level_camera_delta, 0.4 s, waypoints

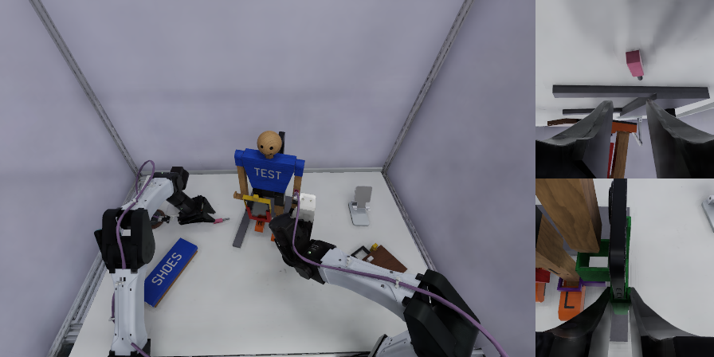R 99 661 445, 22 33 92, 97 0 -23, 16. L -221 779 554, 37 92 7, -7 -5 100, 30. Camera 836, 0 72 69, 100 0 0

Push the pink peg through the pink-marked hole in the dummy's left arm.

R499500500500500500484 L484489501495480504499
